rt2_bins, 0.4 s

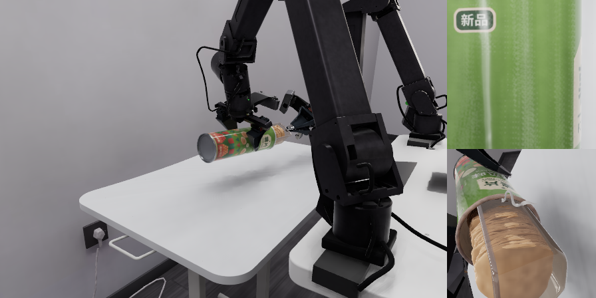R 302 -135 110, 29 93 -22, 46 -34 -82, 3. L 347 22 101, 6 -36 -93, -96 22 -15, 69. Camera -77 667 326, 58 -76 -30, -80 -60 0

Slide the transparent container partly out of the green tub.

0 128 128 128 128 128 128 255 127 128 128 128 129 128 91
